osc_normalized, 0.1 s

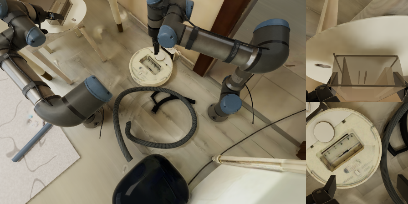R 323 -17 362, 0 0 -100, -100 -9 0, 87. L 486 541 462, 69 -12 -71, 17 98 0, 79. Camera -264 13 1038, 34 0 -94, -5 -100 -1

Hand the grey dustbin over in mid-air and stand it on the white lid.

[0.000, 0.000, 0.000, 0.000, 0.000, 0.000, -1.00, -0.002, 0.001, -0.004, 0.000, 0.000, 0.000, -0.49]
